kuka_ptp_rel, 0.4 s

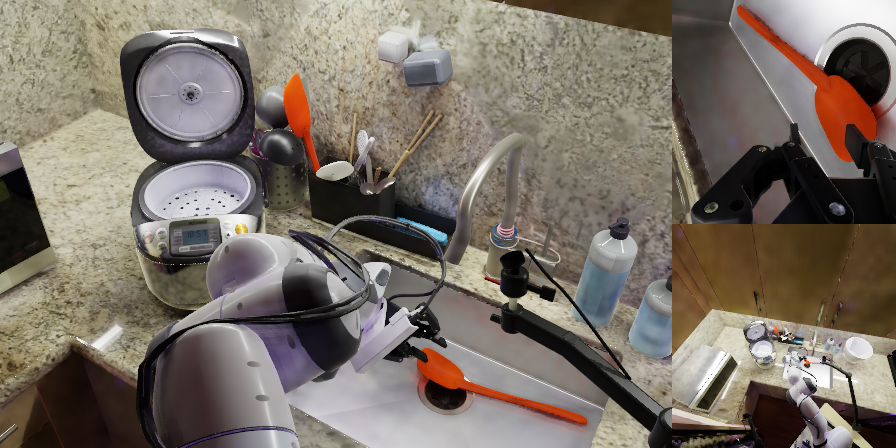R joints -9 73 -29 -74 -34 138 25, 560 -482 67, -26 -71 -66, 19 63 -75, 44. Camera -112 13 1004, 72 -32 -62, -41 -91 0

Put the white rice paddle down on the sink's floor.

PTP_REL {A1 0.02, A2 0.02, A3 0.01, A4 0.05, A5 -0.01, A6 -0.06, A7 0.05}
GRIP(44.0)
